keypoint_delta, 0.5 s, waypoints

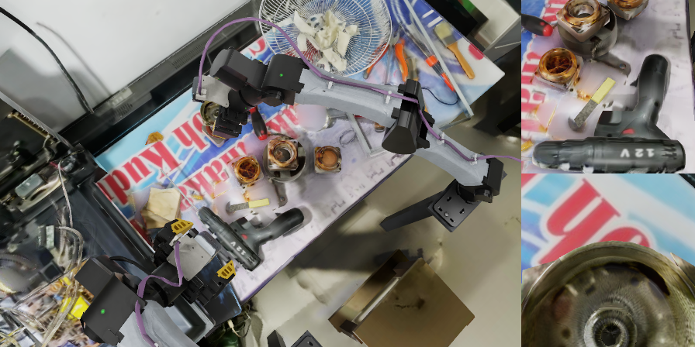R -89 857 377, -56 82 6, 9 -1 100, 78. L -90 737 58, 54 59 60, 73 2 -68, 92. Camera 958, 1 97 26, 100 -1 0

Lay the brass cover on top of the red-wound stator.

R496507491506501502502502492 L497503498513483503505491508
